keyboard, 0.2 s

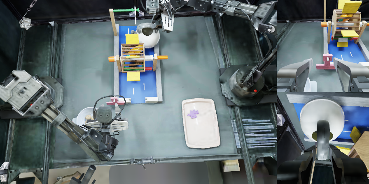R 60 813 586, -56 82 8, 2 11 -99, 21. L -124 823 213, -3 44 90, 100 1 4, 45. Camera 970, -1 95 32, 100 1 0

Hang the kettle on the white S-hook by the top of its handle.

R> a13 f2 w1 x21
